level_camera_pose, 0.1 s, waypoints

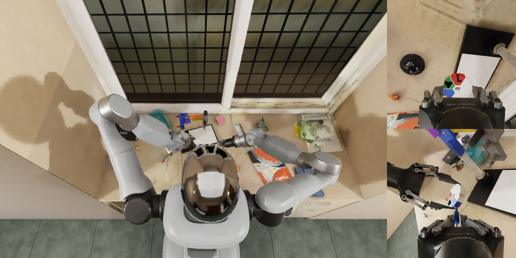R 53 1165 550, -87 49 1, 39 67 63, 11. L 2 1164 577, 37 86 36, -47 -17 87, 60. Camera 1309, -2 86 50, 100 2 0
R513791387413549501539567563011 L500791394537586536453483587060

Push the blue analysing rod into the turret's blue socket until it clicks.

R512791388413549501538567563000 L500791394537586536453483587018
